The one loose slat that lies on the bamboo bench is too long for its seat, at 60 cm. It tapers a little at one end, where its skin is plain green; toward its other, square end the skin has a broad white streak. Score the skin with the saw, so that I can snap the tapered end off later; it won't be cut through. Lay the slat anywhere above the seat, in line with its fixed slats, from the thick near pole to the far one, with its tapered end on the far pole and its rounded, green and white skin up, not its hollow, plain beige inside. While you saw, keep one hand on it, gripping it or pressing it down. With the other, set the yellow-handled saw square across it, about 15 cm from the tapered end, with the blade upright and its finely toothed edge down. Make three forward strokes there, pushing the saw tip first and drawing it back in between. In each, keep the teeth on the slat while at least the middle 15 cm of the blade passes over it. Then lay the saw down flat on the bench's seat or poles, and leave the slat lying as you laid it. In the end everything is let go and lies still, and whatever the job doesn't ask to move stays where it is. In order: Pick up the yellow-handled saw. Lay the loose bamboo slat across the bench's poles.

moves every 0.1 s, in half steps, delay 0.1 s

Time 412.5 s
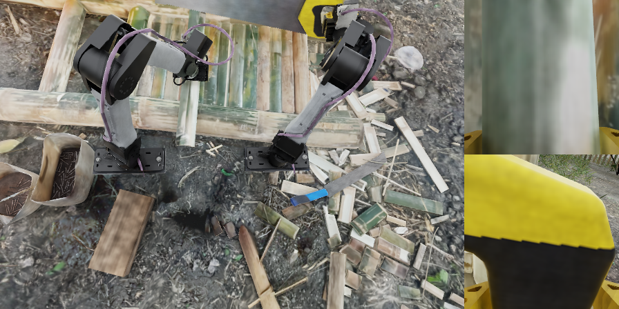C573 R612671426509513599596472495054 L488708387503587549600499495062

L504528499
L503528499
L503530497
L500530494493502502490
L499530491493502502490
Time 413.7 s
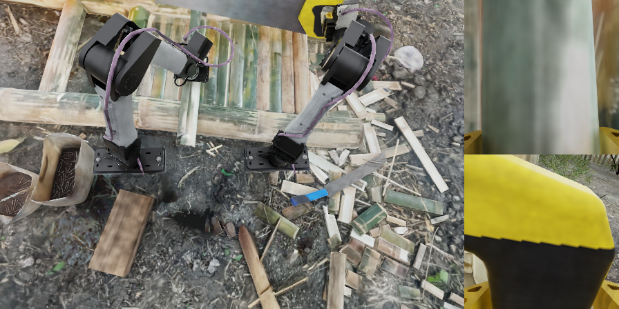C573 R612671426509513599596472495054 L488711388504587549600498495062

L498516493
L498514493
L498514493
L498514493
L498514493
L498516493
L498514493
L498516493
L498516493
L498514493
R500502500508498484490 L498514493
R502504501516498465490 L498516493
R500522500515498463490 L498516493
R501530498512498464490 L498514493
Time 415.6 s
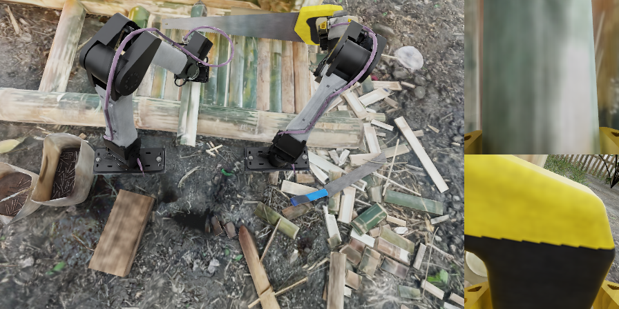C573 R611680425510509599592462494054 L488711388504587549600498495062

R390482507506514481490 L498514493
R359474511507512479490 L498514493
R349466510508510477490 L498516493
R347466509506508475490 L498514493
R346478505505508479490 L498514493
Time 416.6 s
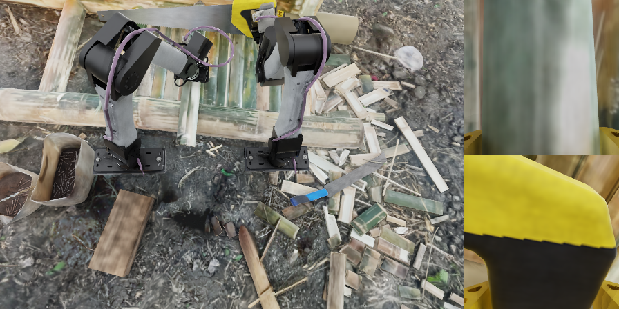C573 R553679428510505599591459493054 L488711388504587548600498495062

R527510501495476509490 L498514493
R628510495493478502490 L498514493
R699504487494484494490 L498514493
R739496482496492488490 L498514493
R745488482498494487490 L498514493
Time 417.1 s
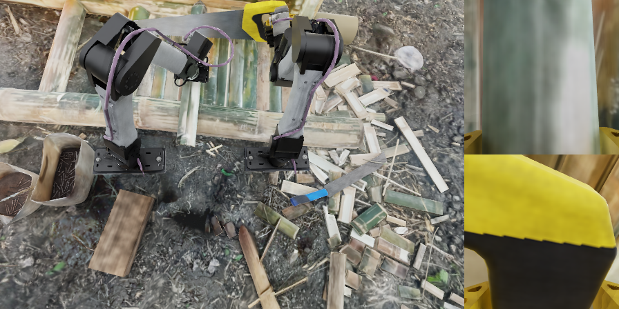C573 R571683428502510599593463502054 L488711388504587548600498495062

R706474490505498480490 L498514493
R673466502508500475490 L498514493
R572476505506504481490 L498514493
R486488510503504486490 L498514493
R414496511501506490490 L498514493
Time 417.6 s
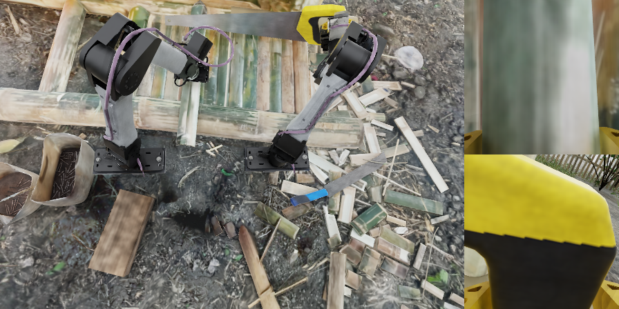C573 R613679424514506599590459490054 L488711388504587548600498495062

R380494510502508488490 L498514493
R356482508503508484490 L498514493
R349468508506508481490 L498514493
R345466509507508479490 L498514493
R341476507505508480490 L498514493
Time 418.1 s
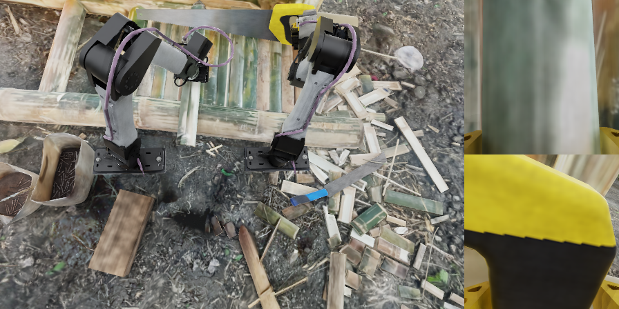C573 R586682427514510598592462490054 L488711388504587548600498495062

R344490504501504484490 L501514492
R356500502499504485490 L501514492
R373504501498498487490 L501514492
R380506504497490490490 L500514494
R456508504496482501490 L501514492
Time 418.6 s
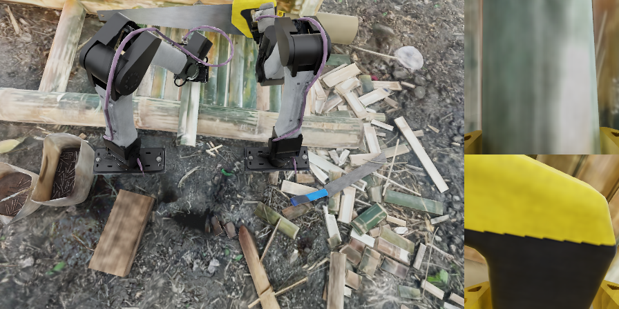C573 R553679428510505599591459493054 L488711388504587548600498495062

R527510501496476511490 L501514492
R628508495494478504490 L501514492
R699502487496484494490 L501514492
R740494482498492489490 L500514494
R743486481500494487490 L500514494
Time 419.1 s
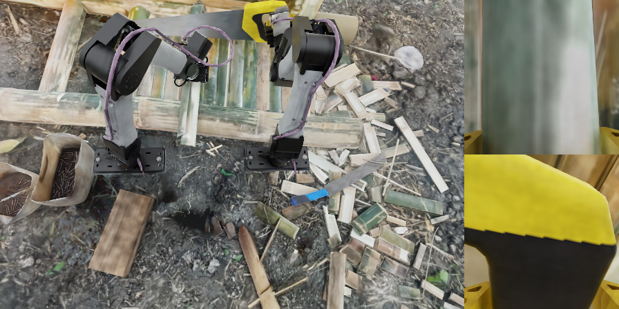C573 R571683427502510599593463502054 L488711388504588548600498495062

R704474491505498480490 L501514492
R669468500508500477490 L501514492
R570478507508502484490 L501514492
R486488510504504489490 L500514494
R416496512501506490490 L501514492
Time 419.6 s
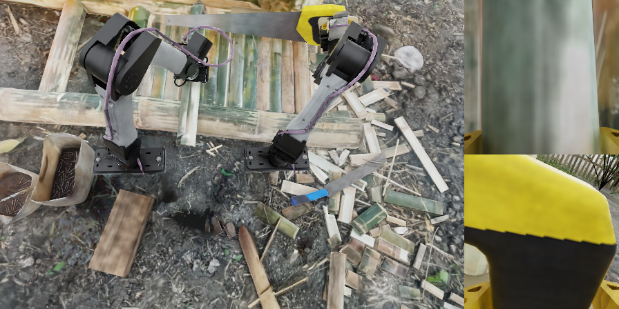C573 R613679424514506599590458490054 L488711388504588548600498495062

R380494512501508490490 L501514492
R355484510505508487490 L501514492
R349470508506508481490 L500514494
R346466507509508480490 L500514494
R346474507506508481490 L500514494
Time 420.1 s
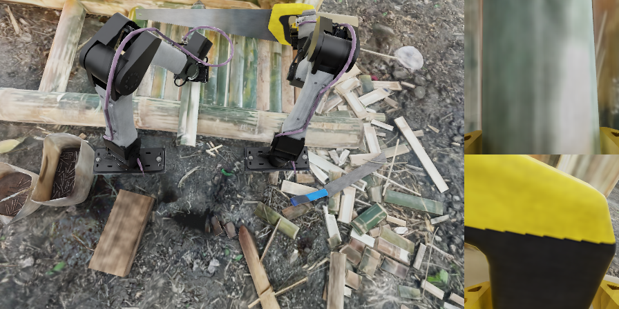C573 R585683427514510599592462491054 L488711388504588548600498495062

R351486504502506482490 L501514492
R358496502499504483490 L501514492
R377514501492500487490 L501514492
R389528503487496489490 L501514492
R441480505492496499490 L500514494
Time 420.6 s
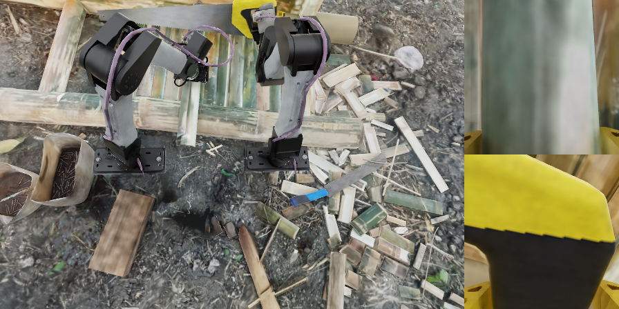C573 R553680428511506599591459492053 L488711388504588548600498495062

R486426504499498510490 L501514492
R508428503499500508490 L501514492
R506432502506500508490 L501514492
R505452504509500510490 L501514492
R505474504506502506490 L500514494
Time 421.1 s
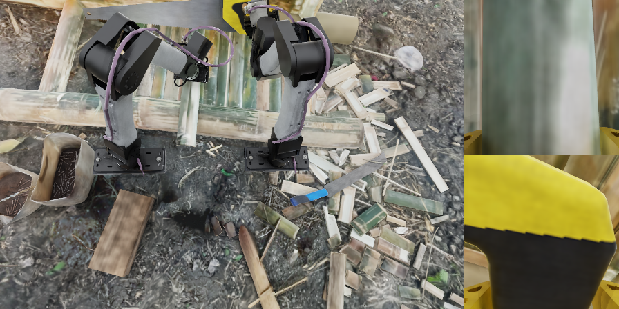C573 R548675428508510599592460497053 L488711388504588548600498495062

R505470504507502504490 L500514494
R504464506511502506490 L501514492
R504460506513502506490 L501514492
R504460506513502506490 L501514492
R503464505511500504490 L501514492
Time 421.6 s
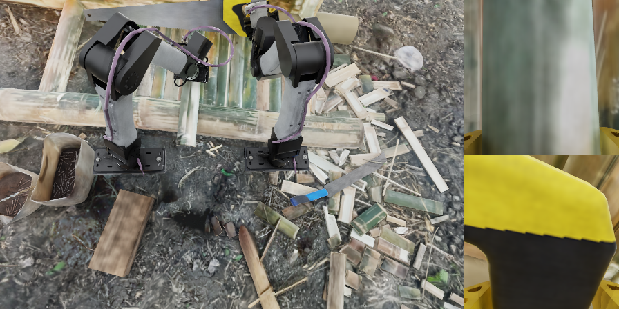C573 R548676428508512599592461497053 L488711388504588548600498495062

R501470504509500503490 L501514492
R499480504508500503490 L501514492
R499488504 L501514492
R499492502 L501514492
R499496502 L500514494
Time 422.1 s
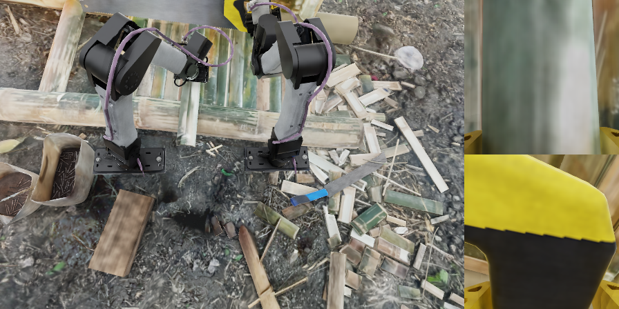C573 R549672429509508599593463495053 L488711388504588548600498495062

L501514492
L501514492
L501514492
R498504499 L500514494
R500504500 L501514492
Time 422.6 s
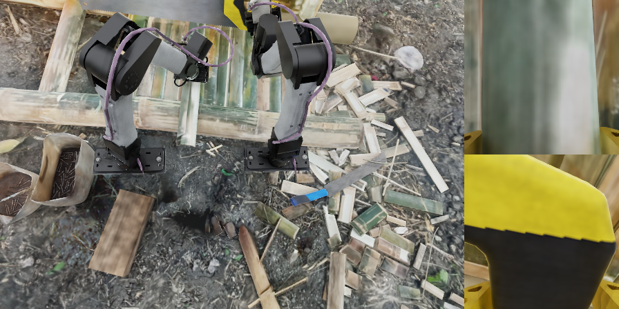C573 R548671429508507599593463495053 L488711388504588548600498495062

R500504500 L501514492
R500504500 L500514494
R500504500 L501514492
R500504500 L501514492
R515508492495500503490 L500512494
R533510484492502506490 L500510494497502501490
R569514466488506511490 L499508496
R595520450483510513490 L501504496
R617526436478512516490 L501504498500500500514
R624532432475512517490 L501502498
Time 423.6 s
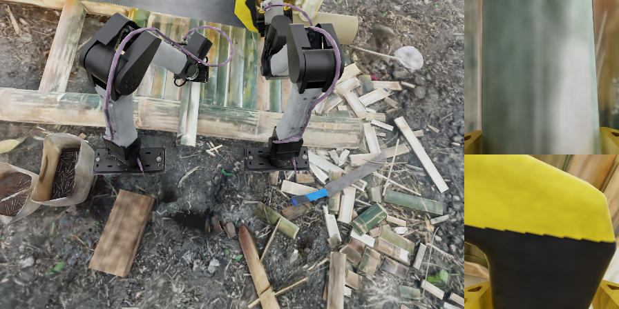C573 R560669425513508599594468491053 L488711388504588548600498495062

R626538429473510518490 L501502498500500500524
R622544427470510519490 L495506490495500503512
R616548427469508523490 L492510485492500504507
R611552428468508525490 L491510484492500506500
R608558425468510527490 L487508477489500507500
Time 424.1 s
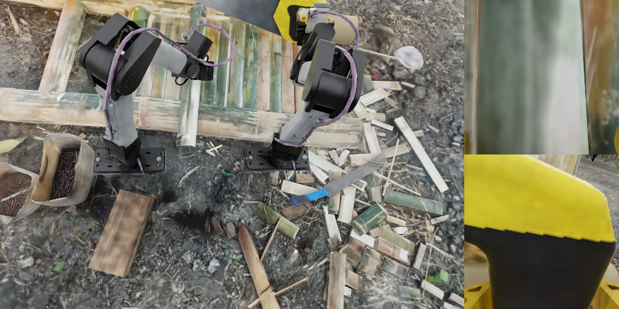C573 R592666413527516595594476477053 L489710390506586551600496495086

R605562422467510529490 L485504470489500509500
R586566409463512534490 L482486460489498509500
R566562398462514536490 L482470454489498507500
R529556377461516540490 L480438447491498508500
R501556361460516543490 L481420437492498506500
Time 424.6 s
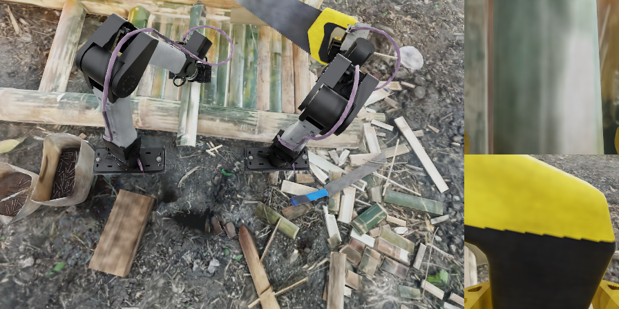C573 R617670394540532586591484463053 L487708386503588547600499496086

R474564346459514547490 L483414433494498506500
R457584333455514552490 L483414437494498506500
R445600331453512558490 L491424453497498503500
R438606335453510562490 L499432472503498499500
R433600342457508564490 L499456483
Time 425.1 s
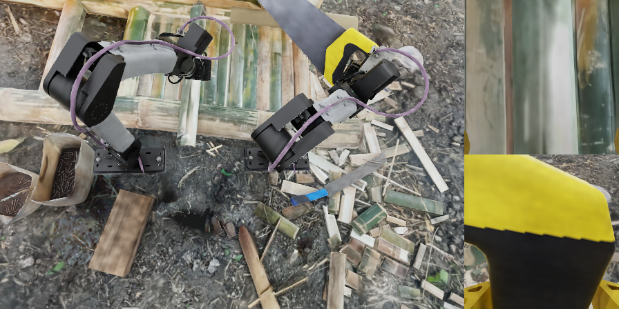C573 R623666364552546572583490445053 L487691379504588548600498495086

R433586350464506562490 L498476487
R436566358471506560490 L498488489
R440550366479506556490 L498490493
R440548372482508559490 L500488494
R439554380487510563490 L499488496
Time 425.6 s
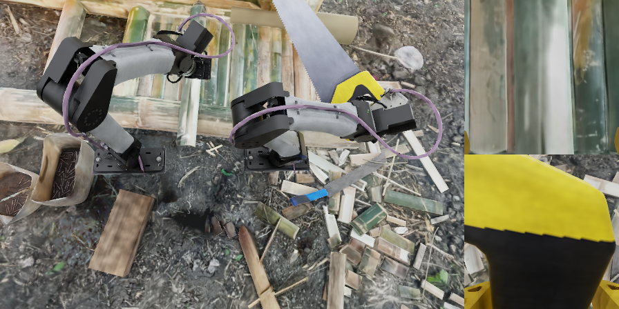C573 R625671328557568546568493427053 L487688377504588548600498495086

R436564390493516571490 L499490496
R434564397498520573490 L499490497
R435566412504528575490 L500494500
R434566421506534576490
R435568450510538575490
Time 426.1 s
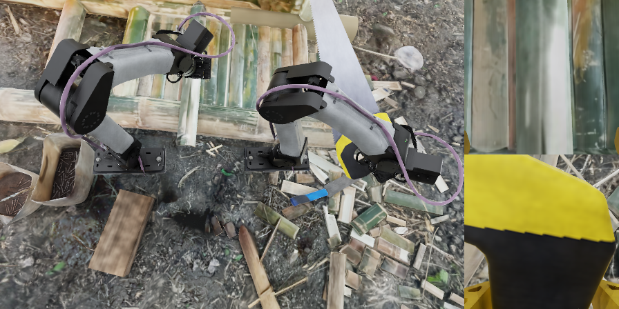C573 R627675297548585522546497411053 L487687377504587549600498496086

R435568474514544577490
R438568515516546571490
R438570545515546566490
R443570593514538558490
R448572622512530551490
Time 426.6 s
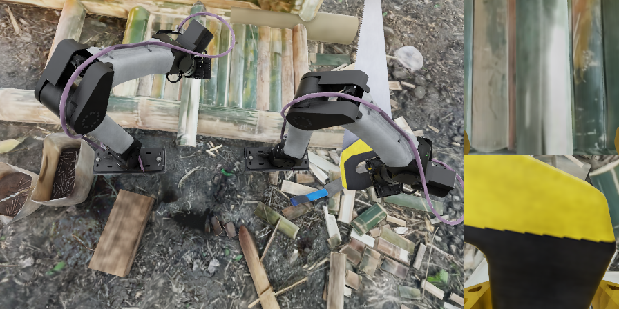C573 R629682288532594507517501402053 L487687377504587549600498496086

R445578650508520545490
R435588660504514546490
R427590653499508546490
R425586635493504544490
R423576596490498543490
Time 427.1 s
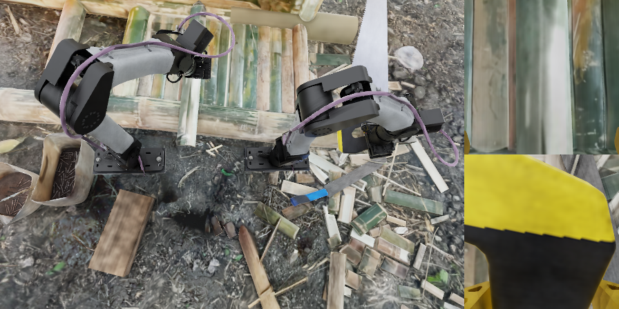C573 R631689319527596507514503401053 L487687377504587549600498496086

R421566566486492542490
R426548525487492538490
R437534500487494532490
R444524485488496528490
R444522485488494528490
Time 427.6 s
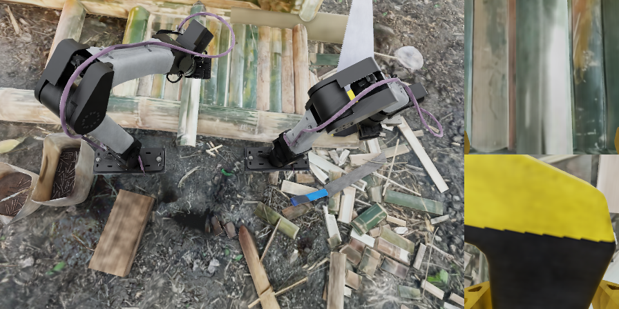C573 R629696332521598506515503401053 L487687377504587549600498496086

R442524484490492530490
R439524486490492530490
R439522486490492530490
R441520486490492528490
R448514486492492525490
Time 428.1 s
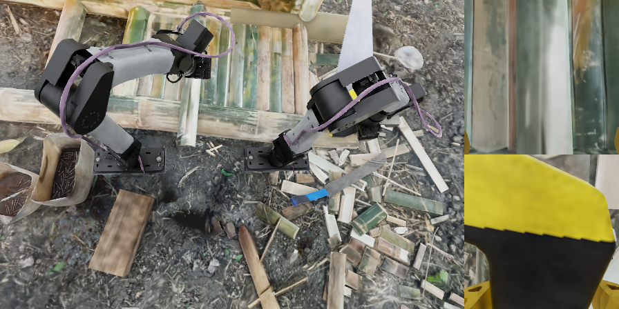C573 R627697332518598504514502401053 L487687377504587549600498496086

R458510488494494519490
R467506491495498515490
R475504494498500512490
R482504496499500508490
R490502499
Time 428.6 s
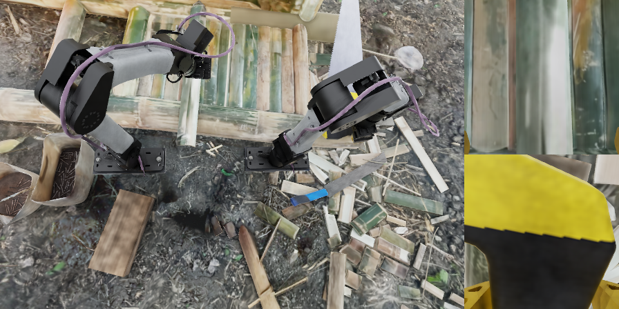C573 R622698331510600502517500401053 L487687377504587549600498496086

R496502499
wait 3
R501506496496500499490
R504510495494502500490
R504518493489502501490
R506524494485500501490
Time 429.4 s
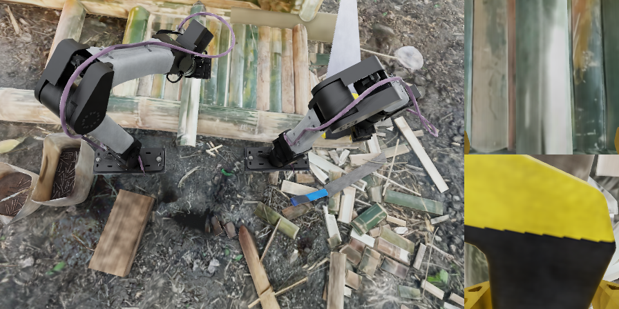C573 R621699330507600501517500401053 L487687377504587549600498496086

R508526494483500501490
R510524495481502500490
R512518496484502497490
R513512498489502496490
R514504496491502495514
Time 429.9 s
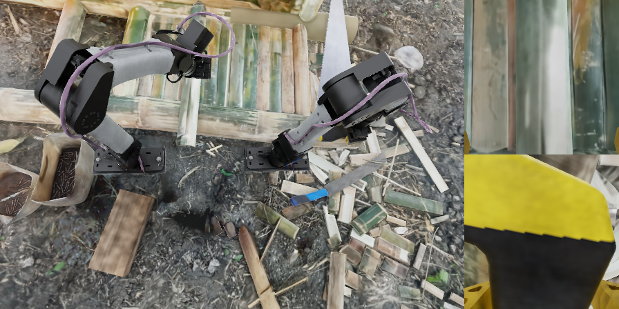C573 R620704330502600494519494402053 L487687377504587549600498496086

R512500496493502496510
R510498495493502496509
R502504488491502497500
R492508485489502501500
R491508482489502501500
